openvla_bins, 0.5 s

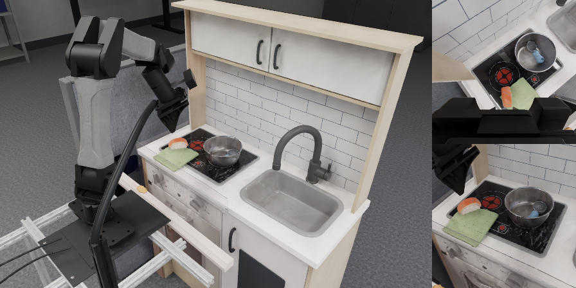R -142 -55 1086, 45 72 53, 16 52 -84, 38. Camera 682, 0 -84 -54

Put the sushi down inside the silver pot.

135 147 138 128 114 120 206
